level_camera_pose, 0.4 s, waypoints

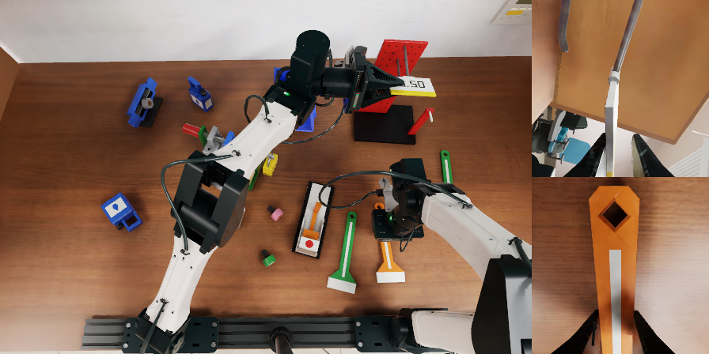R 280 773 165, 1 100 -3, 100 -1 1, 21. L 243 511 393, 100 0 -8, 2 -96 29, 16. Camera 790, -1 93 37, 100 1 0
R570693291501600497600499501021 L561628348600500492502404529016

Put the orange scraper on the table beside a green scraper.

R570693291501600497600499502008 L561628348600500492502404529015
